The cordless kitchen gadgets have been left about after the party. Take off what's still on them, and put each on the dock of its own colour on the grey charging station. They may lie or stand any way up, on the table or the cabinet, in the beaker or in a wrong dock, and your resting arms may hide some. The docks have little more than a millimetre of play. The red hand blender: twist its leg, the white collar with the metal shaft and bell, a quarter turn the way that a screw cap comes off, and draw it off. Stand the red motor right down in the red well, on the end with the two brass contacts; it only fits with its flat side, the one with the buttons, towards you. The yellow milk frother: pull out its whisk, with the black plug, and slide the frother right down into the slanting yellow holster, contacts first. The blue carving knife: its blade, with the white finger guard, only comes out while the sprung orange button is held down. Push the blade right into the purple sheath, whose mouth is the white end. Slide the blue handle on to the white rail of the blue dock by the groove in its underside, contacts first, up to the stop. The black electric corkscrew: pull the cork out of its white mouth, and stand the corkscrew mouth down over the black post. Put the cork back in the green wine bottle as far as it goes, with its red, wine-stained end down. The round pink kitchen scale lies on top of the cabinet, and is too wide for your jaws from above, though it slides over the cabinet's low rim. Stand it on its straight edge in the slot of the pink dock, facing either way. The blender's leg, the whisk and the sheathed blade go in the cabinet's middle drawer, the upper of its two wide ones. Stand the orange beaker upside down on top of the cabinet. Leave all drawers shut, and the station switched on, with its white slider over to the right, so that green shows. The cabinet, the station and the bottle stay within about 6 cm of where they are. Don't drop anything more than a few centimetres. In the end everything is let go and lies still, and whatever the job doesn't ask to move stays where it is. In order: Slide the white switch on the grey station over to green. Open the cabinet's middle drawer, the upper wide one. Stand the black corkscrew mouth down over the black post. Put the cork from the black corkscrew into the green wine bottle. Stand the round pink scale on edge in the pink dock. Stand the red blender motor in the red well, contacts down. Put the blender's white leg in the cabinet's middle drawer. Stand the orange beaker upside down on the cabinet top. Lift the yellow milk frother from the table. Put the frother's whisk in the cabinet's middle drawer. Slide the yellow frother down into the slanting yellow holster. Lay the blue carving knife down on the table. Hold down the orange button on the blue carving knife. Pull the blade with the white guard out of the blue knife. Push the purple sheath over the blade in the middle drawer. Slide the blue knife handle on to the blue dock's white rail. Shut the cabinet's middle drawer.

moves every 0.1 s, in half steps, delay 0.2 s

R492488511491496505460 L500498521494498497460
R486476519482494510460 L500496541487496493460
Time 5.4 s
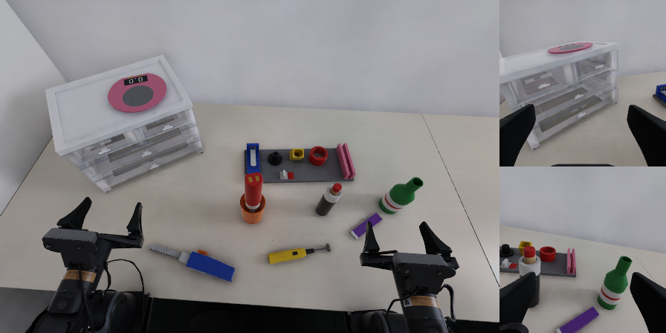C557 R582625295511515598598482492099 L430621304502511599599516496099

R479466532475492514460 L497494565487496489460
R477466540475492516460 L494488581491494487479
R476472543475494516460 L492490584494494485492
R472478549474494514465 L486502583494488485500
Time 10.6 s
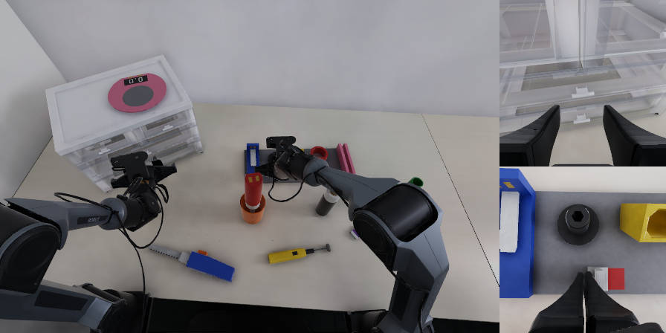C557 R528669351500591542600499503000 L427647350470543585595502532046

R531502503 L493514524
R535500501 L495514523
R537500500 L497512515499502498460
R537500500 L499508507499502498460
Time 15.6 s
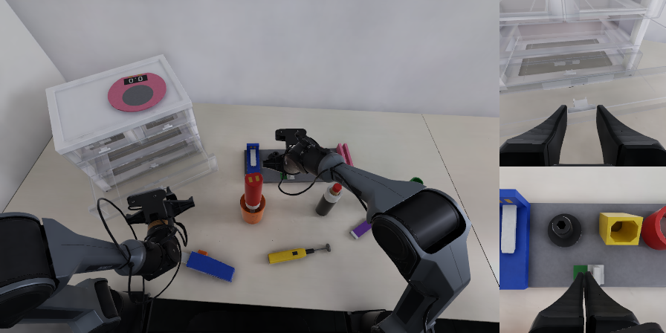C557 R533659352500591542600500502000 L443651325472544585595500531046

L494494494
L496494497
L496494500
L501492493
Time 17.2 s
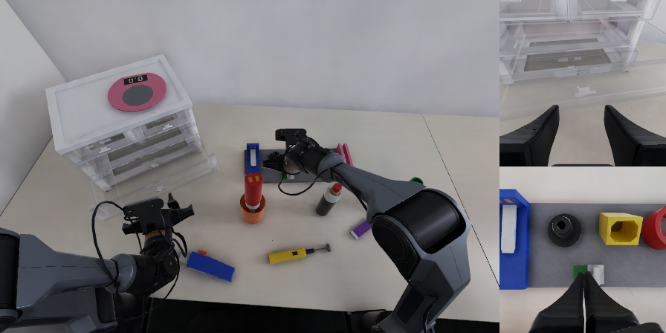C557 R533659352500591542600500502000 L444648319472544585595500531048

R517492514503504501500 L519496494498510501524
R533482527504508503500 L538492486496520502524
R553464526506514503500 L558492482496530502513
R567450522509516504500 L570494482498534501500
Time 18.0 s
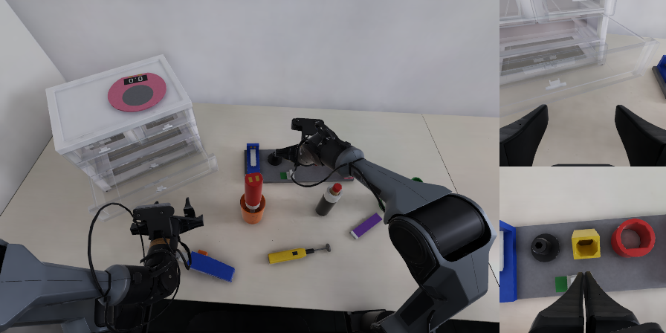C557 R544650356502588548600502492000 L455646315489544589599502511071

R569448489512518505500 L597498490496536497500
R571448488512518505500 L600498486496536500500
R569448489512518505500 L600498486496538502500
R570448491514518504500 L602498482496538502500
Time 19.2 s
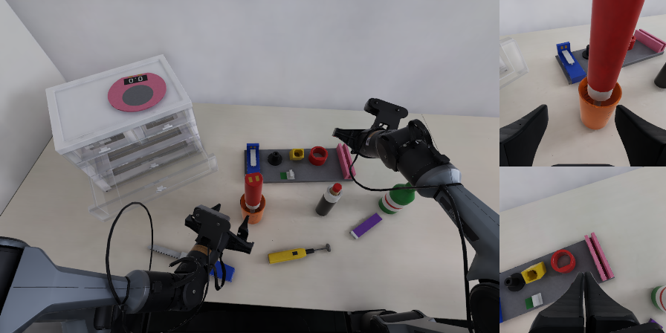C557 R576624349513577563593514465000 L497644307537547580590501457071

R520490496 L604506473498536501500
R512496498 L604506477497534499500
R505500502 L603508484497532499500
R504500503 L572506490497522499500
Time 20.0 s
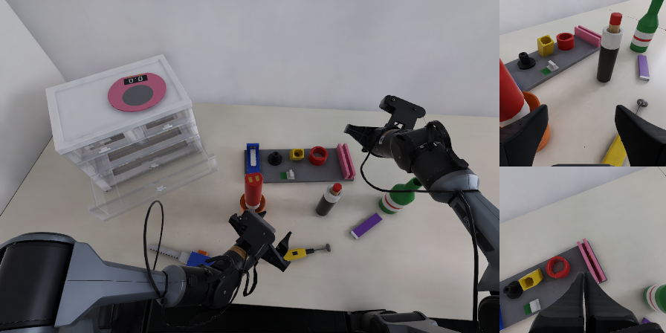C557 R580621348514575564591515462000 L524646302560548565573501432071

L568512515497518499500
L574514526497520499500
L585516533497522499500
L565512523498518501500
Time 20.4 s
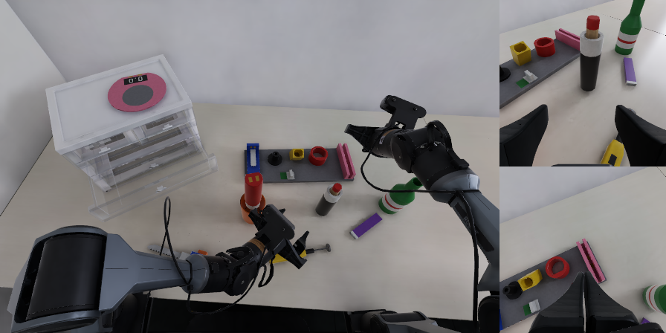C557 R580621348514575564591515462000 L535647304566547558566500425071

L555510529498516501500
L547510536499514503500
L548510537497514504500
L540508535497514504500
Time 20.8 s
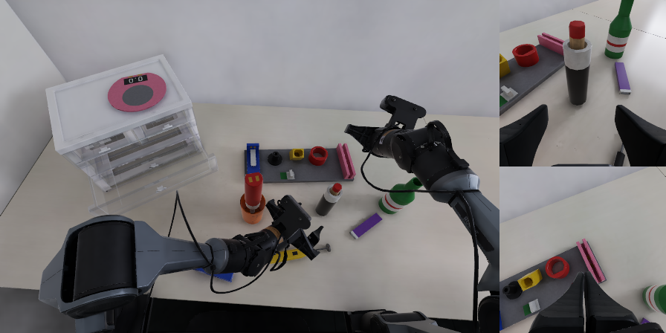C557 R580621348514575564591515462000 L545649309571547552559500419071

L533508527498512501500
L522506520498508501500
L517504518499506503500
L513504520
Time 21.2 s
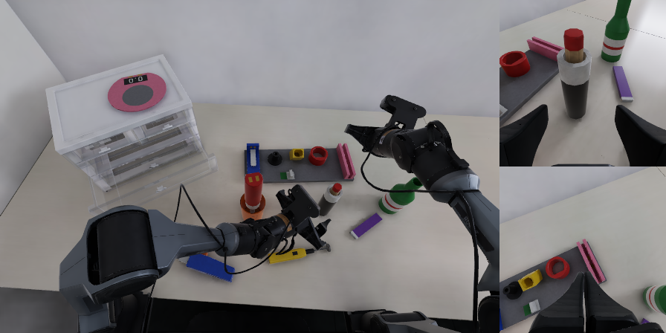C557 R580621349514575564591515462000 L550650313574548547554500416071

L513502520
L513502523499504503500
L513502523
L510502522497504504500
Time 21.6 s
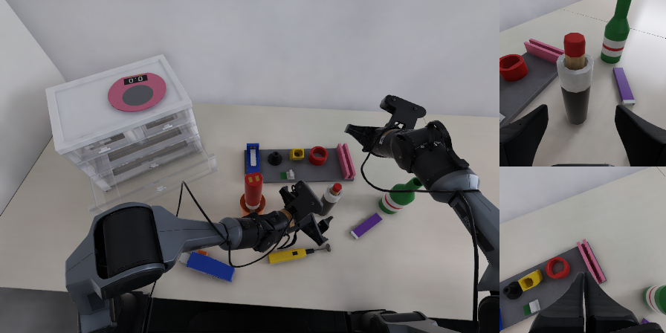C557 R580621349514575564591515462000 L552650315574549546552500415071

L507502517
L505504513
L505504509
L504504507
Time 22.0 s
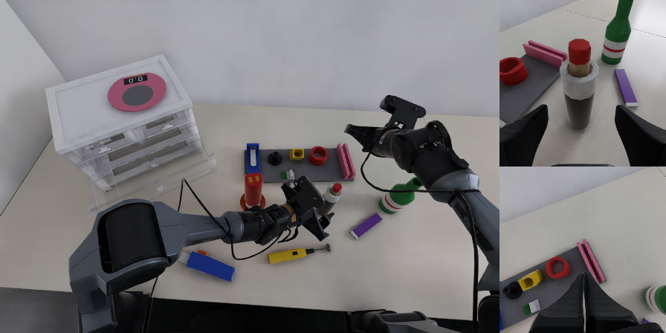C557 R580621349514575564591515462000 L553650317575550544551500414071

L502504508
L502502508
L501502506
L502502504
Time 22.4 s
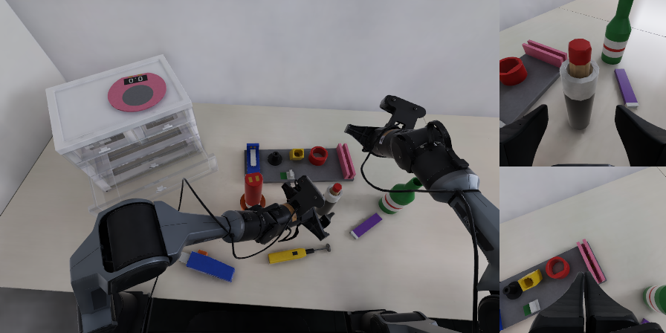C557 R580621349514575564591515462000 L553650318574550544551500414071

hold
hold
hold
hold
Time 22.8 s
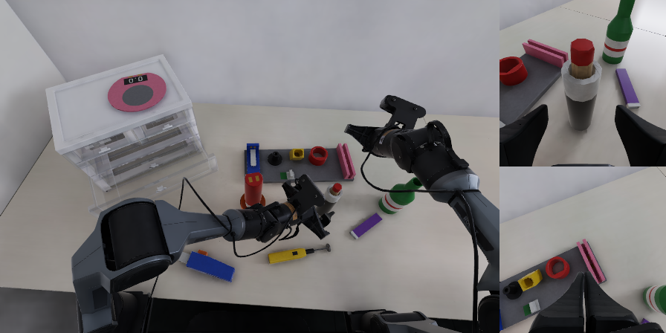C557 R580621349514575564591515462000 L553650318574551544551500414071

L512506509
L524514519501500497500
L533520523
L533522523
L532520521
L528516519
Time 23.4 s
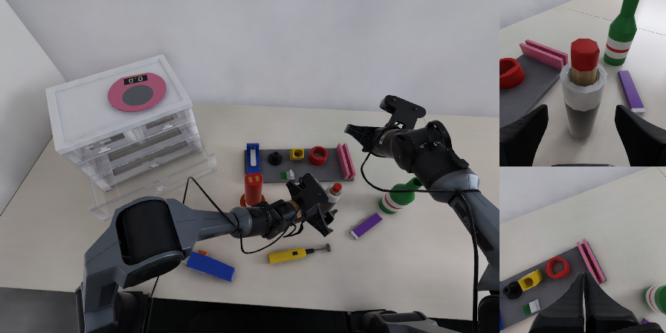C557 R580621349514575564591515462000 L558653321575550544551500414071

L517510511
L509506504
L503502501500502500460
L500500500502502499460
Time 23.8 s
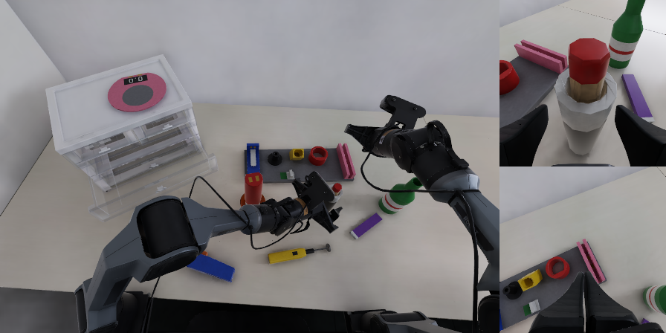C557 R580621349514575564591515462000 L561656324575550544551500414071

L500498500500500500460
L500498500500500500461
L500500500500500500461
L500500500500500500461
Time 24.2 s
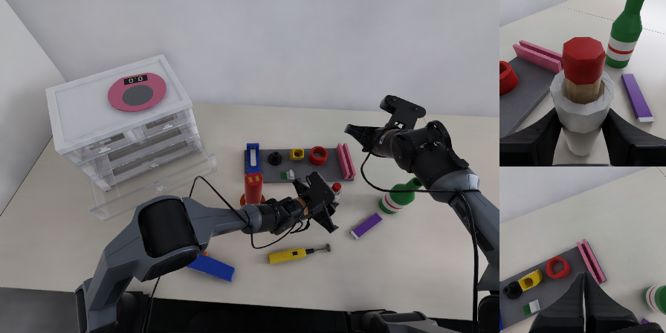C557 R580621349514575564591515462000 L561656324575550543550500413041

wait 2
L500484500
L500468500
L498452501
L498434501
L501424502503498494490
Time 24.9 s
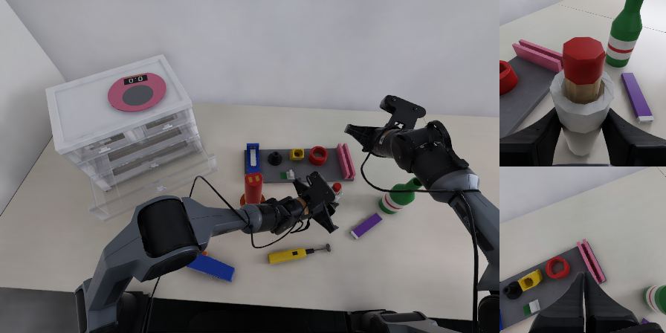C557 R580621349514575564591515462000 L561656323574552542550500413041

L506416506506498490490
L508428507506498490490
L508444507504498491490
L507456505504498491490
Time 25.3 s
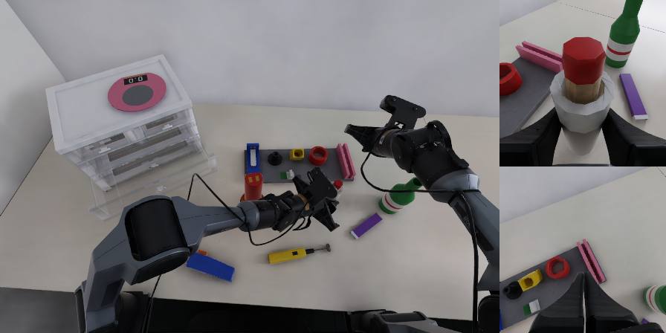C557 R580621349514575564591515462000 L560650323573553542550500413041

L505460504504498491490
L506458506504500491490
L506460506504500491490
L506464503505500493490
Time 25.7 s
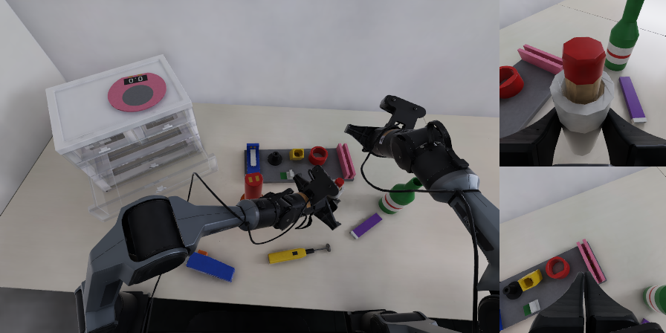C557 R580621349514575564591515462000 L560649323573553543550500414041

L504476503504500495490
L502486504
L502494504
hold
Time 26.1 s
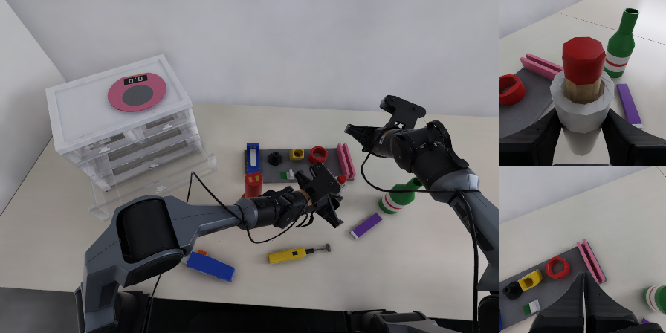C557 R580621349514575564591515462000 L561645323575551543550500413041

hold
hold
hold
hold
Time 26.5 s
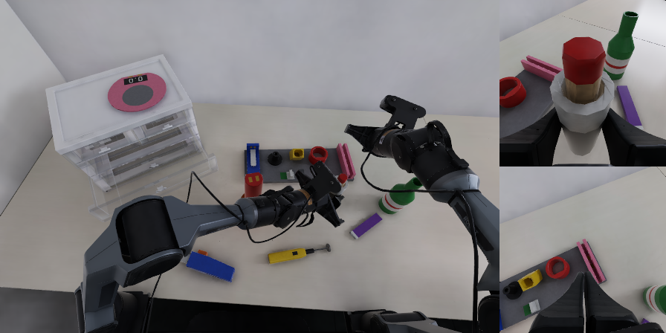C557 R580621349514575564591515462000 L561644324575550543550500413041

L489488509492494498490
L476476515485490494490
L462460526476486493490
L449450532468482492490
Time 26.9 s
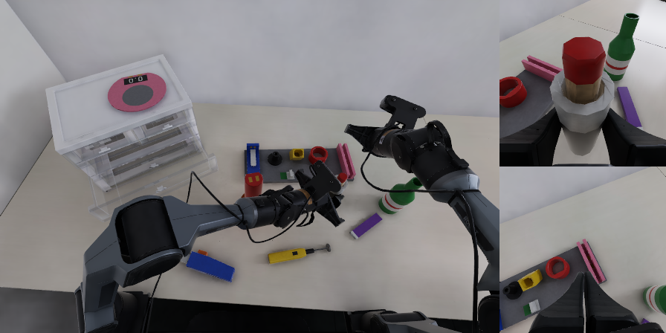C557 R580621349514575564591515462000 L560643325575550544552498415041

L457466521472486495490
R484496493504490500540 L456466520470488496490
R470494487511480499540 L452460524467486493490
R470494487511480499540 L460468515472488495490
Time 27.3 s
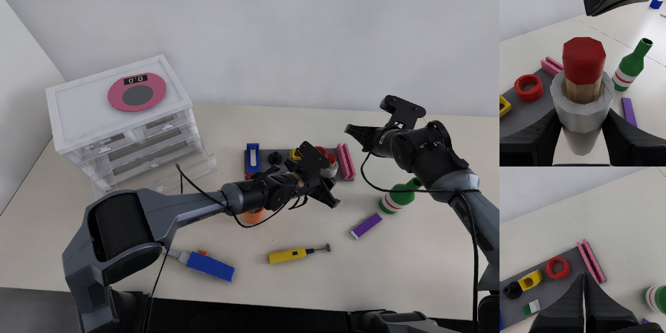C557 R580621349514575565592515463011 L553634331573552545560484421041

R460490481514476497538 L456464520471488493490
R452486474518470495525 L449462524467484491490
R458488478516474496510 L459474513472490495490
R455488477519472497500 L456472515470486491490
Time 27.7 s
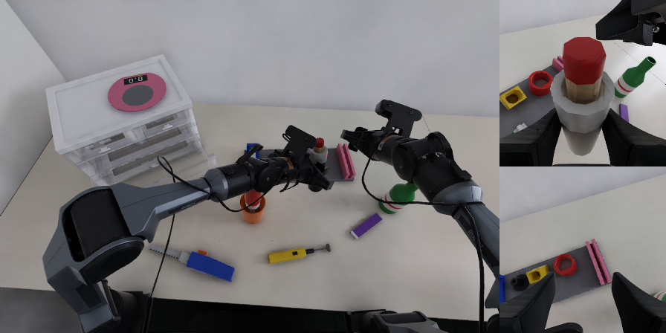C557 R575620346506570571596516476068 L546627335572555543565470430041

R447488474520470496500 L447468520466484489490
R456490478516476496500 L458478512472488490490
R450488475518474495500 L453472514471488489490
R443488472522470495500 L446468518467488486490
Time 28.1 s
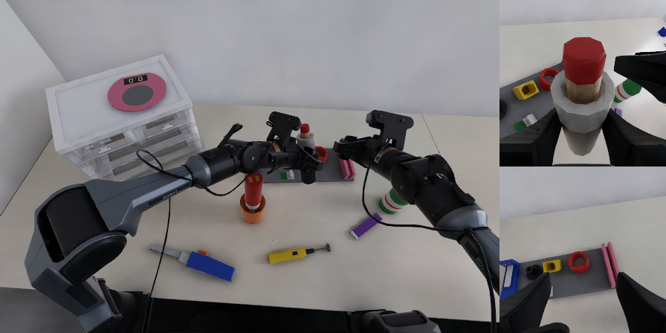C557 R567619343496563577599515493069 L538621340571557541569457442041

R454490475518476495500 L462478510473492488490
R449490473519474494500 L457474512470490487490
R441488468524472494500 L448470517468488483490
R454492475519478494500 L462480505473492488490
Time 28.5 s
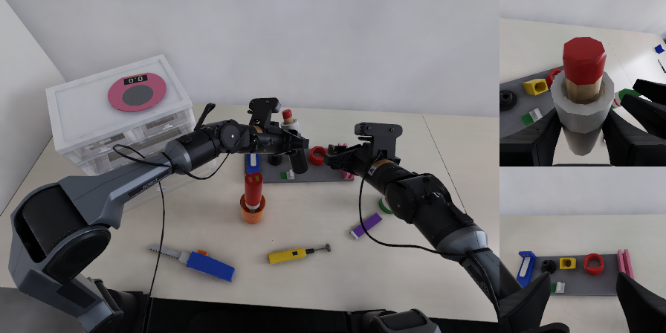C557 R560618339487556582599512508069 L531616344572557540569445453041

R451490472521476493500 L466482505476494490490
R442490466525472491500 L471486505479496491490
R429490459530466488500 L483494494483500494490
R428492460530466488500 L492498490486502496490
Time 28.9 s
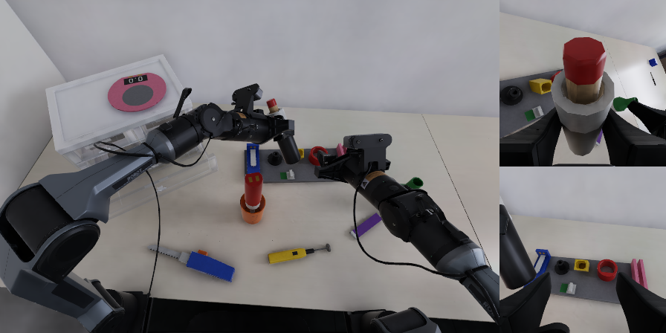C557 R551617335476547585597508523069 L524611347573556538568436464041

R450492471523478492500 L500502488490502499490
R457496480519484494500 L504504486493502499490
R461498487518486495500 L504506486493502499490
R460500490517486493500 L504506486494504501490
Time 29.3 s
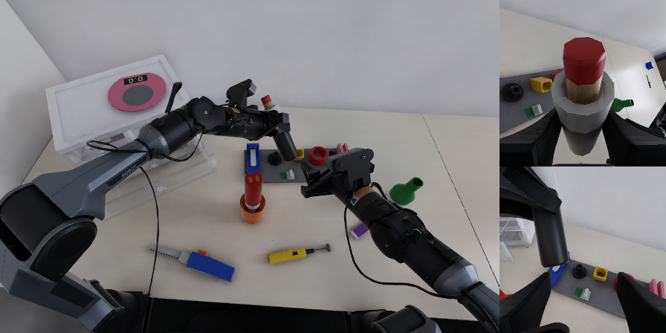C557 R541616330465537586592498539069 L522610348574556538567433467041

R466506492513488495500 L502506487494504501490
R476508493509490495500 L501506490
R479510495505494497500 L502502495
R480510497505494497500
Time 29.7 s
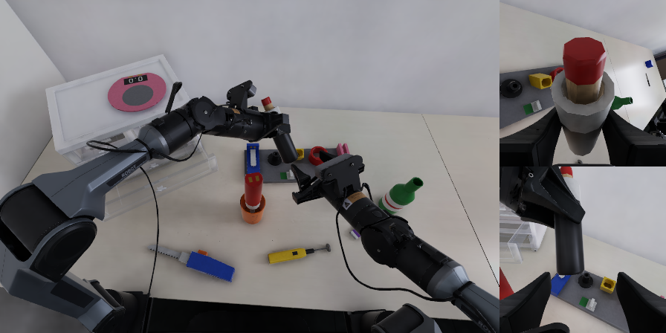C557 R536615329460531586589492545069 L522611347574557535567433468041

R480512497504494495500
R481512499504494498500
R481512499504494498500
R485510497504496498500
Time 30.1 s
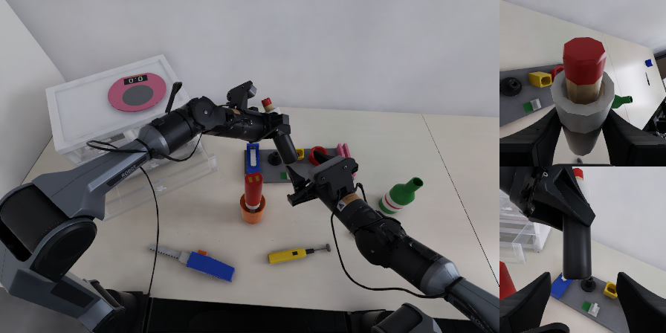C557 R533616329457529586588489547069 L522611347574557535567433468041

R488508495
R493508495
R498508496
R498508496
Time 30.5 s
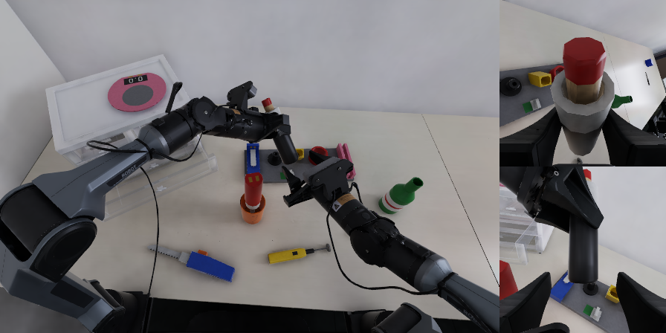C557 R531616330456527586587488548069 L523611347574557535567433468041

R500508496
R500508496
R498506496
R498502496
R499502498
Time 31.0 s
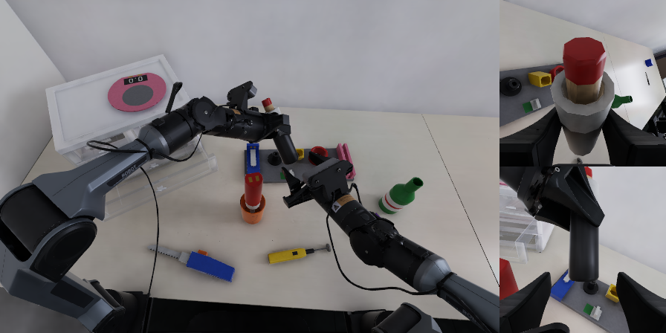C557 R531617329456528586587488548069 L523611347574557535567433468041

hold
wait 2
R493502516
R485504531498502501500
R486500528
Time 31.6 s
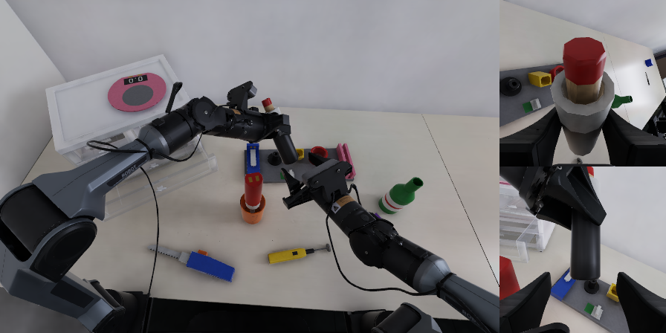C557 R531618329456528585587488549069 L523611347574557535567433468041

R487494530
R488492527
R486494528
R487492523
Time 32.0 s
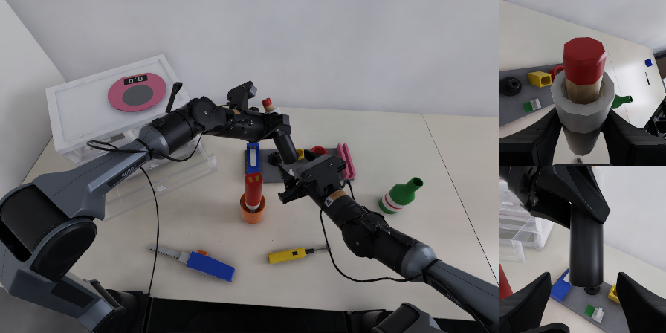C557 R528620334457530585587488548069 L523611347574557535567433468041

R491492521
R490492519
R491494521
R491494521
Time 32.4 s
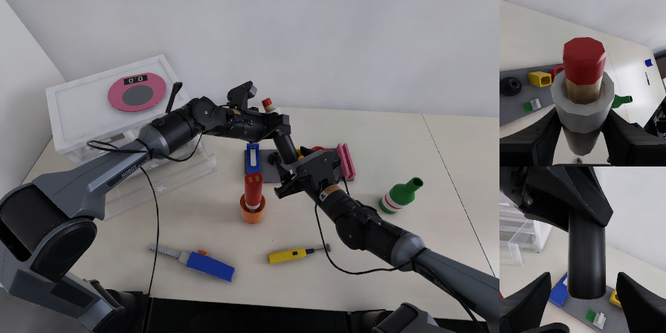C557 R527621336457530585587488548069 L523611347574557535567433468041

R494492517
R497488511
R499488507
R499488507504500503460
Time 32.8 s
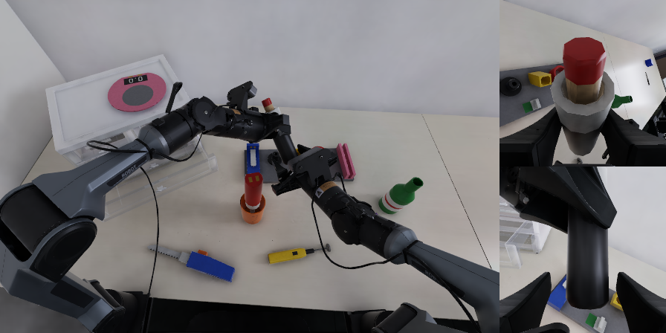C557 R526622338457530585587488548069 L523611347574557535567433468041

R499488507504500503460
R499488507504500503460
R497490504501500502460
R496490502501500502460
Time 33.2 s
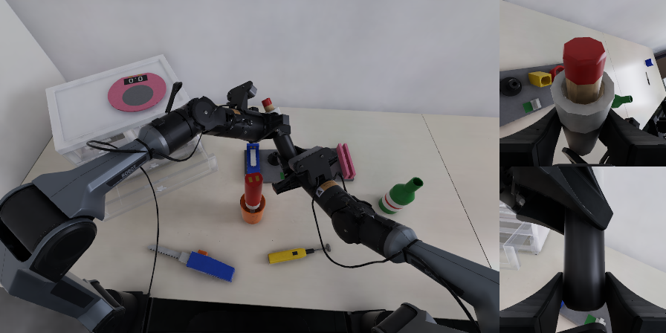C557 R526622339457529585587489548041 L522611347574557535567433468041

R496492502501500502460
R498494501
R498494501
R498496501
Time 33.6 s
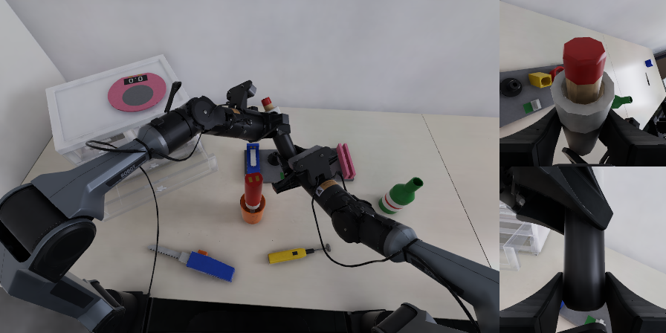C557 R526621339457529585587488548041 L522610347574557536567433468041

R500496500 L502504499
L502504499
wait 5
R500496500 L502504499500500500522
R501496502 L502504499500500500522
R501496502 L502504499500500500519
R500498500 L496506505
L480500502
R502498499 L470496496
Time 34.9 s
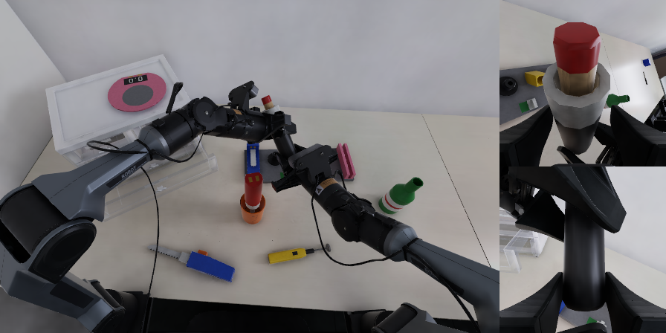C557 R526620339457529585587490548041 L524610346575556535566432468061

L459486488
R500498500504500498490 L452476483
L455478481
L461484483
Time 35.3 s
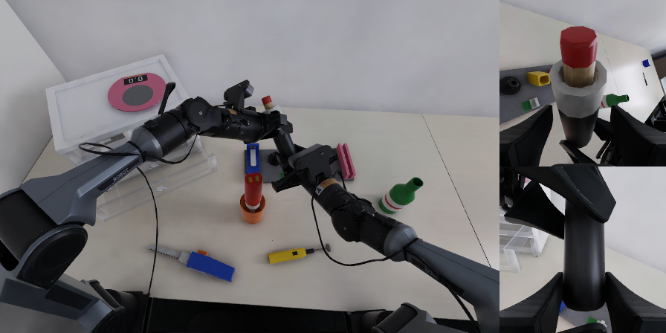C557 R526621339457529585587490548041 L519607344575555536566432468061

R508514493497504499490 L473498488496502505500
R514532488494508497490 L483506494497502506500
R513554482486510492490 L482514505494494506489
R509564479483508489490 L480516513494486506489
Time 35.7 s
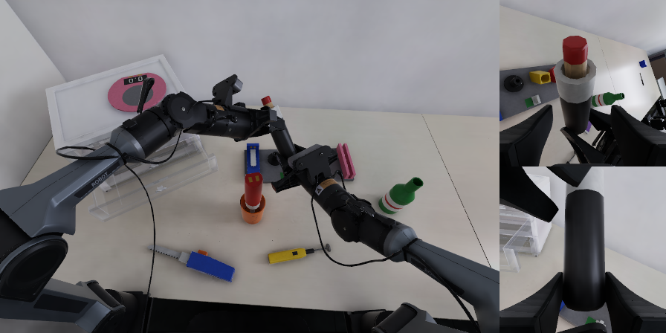C557 R526622339458530586588489547041 L516604342575555535565432467061

R504562482482506487490 L478514519494482506494
R502550487485504490490 L482512517497486504500
R499546487485502490490 L478514521497482504500
R498542485488500491490 L477516524496482505500
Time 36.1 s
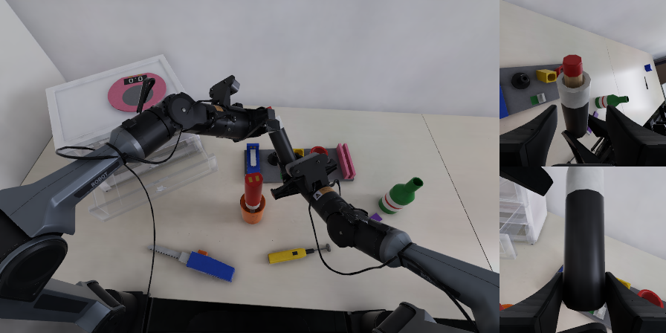C557 R527628336463537585589488543041 L514605344572558539569432475051

R498540483488500491490 L477518524494480506500
R497538486489500492490 L479518521494482506500
R498532488492498493490 L484514516497486504500
R500528491493498495490 L487514514497488504500
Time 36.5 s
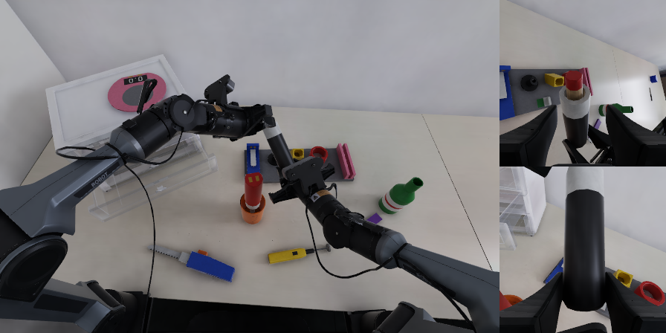C557 R527631335465541584589487543041 L511607347567560544571432484051

R501524493493498495490 L488516516497488504500
R501522493494498497490 L485518515497488504500
R501520493495498496490 L485520518497488504500
R501520493494498497490 L489518513498492505500
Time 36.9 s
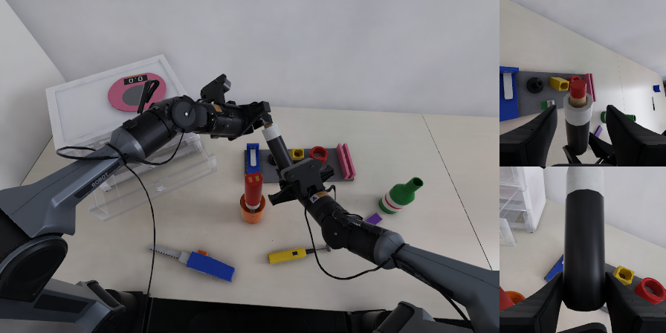C557 R527632334466542584589487543041 L509607349564560548572432489051

R500516496495498496490 L490518508498496505500
R498512496 L494518506498498505500
R499506498 L496516505
L496516505
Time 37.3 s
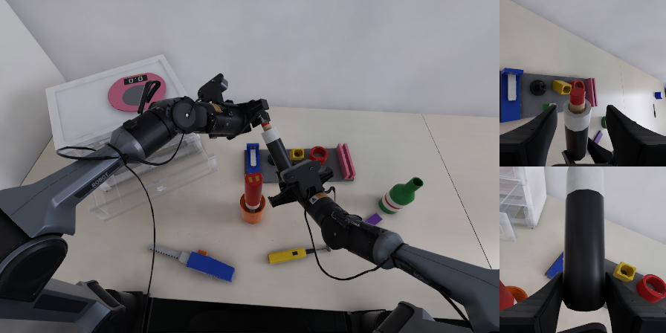C557 R527634334466544583589487544041 L508607350563560549573432492051

L496516505
L497514504
L498512501
L498508501
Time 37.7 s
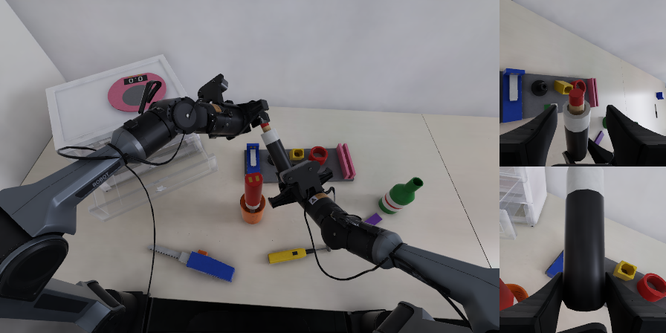C557 R527635334466545583589487544041 L508608351562561549573433492051

L500504500
hold
hold
hold
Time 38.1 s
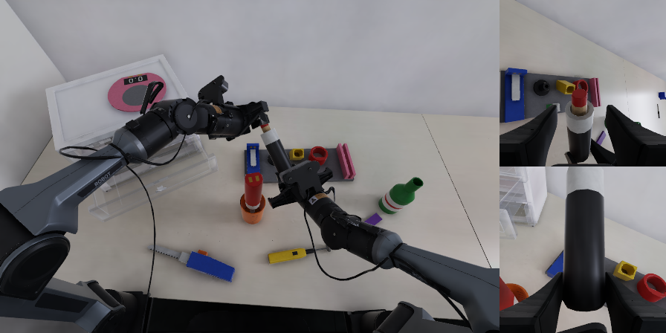C557 R527635334466545583589487544041 L508609351561562549574433492051

L508512507
L517520514
L516518512
L517514511
L518506513
L518502513
